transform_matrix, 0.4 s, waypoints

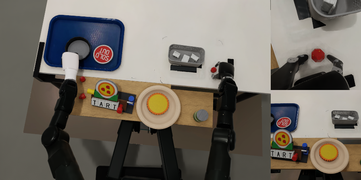R 640 -323 10, 14 22 -97, 96 -26 8, 45, tips 0 95 184, 1 152 181, -8 100 123, -30 101 120, -51 110 120. L 626 420 33, 45 15 -88, 89 -8 44, 11, tips 12 115 181, 11 143 183, 14 106 127, 37 110 123, 59 116 121. Camera 226 54 1233, 22 2 -98, 9 -100 0
right matrix: 0.231 0.963 0.138 0.640 0.942 -0.256 0.215 -0.323 0.243 0.081 -0.967 0.010; gripper: 0.045; thumb: 0.000 0.095 0.184; index: 0.001 0.152 0.181; middle: -0.008 0.100 0.123; ring: -0.030 0.101 0.120; little: -0.051 0.110 0.120
left matrix: 0.008 0.894 0.449 0.626 0.986 -0.081 0.145 0.420 0.166 0.441 -0.882 0.033; gripper: 0.011; thumb: 0.012 0.115 0.181; index: 0.011 0.143 0.183; middle: 0.014 0.106 0.127; ring: 0.037 0.110 0.123; little: 0.059 0.116 0.121

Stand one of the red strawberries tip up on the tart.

right matrix: 0.216 0.966 0.144 0.648 0.944 -0.244 0.222 -0.323 0.250 0.088 -0.964 0.010; gripper: 0.028; thumb: 0.000 0.096 0.184; index: 0.001 0.148 0.181
left matrix: 0.016 0.896 0.444 0.626 0.986 -0.088 0.142 0.421 0.166 0.435 -0.885 0.033; gripper: 0.018; thumb: 0.011 0.116 0.181; index: 0.011 0.142 0.183
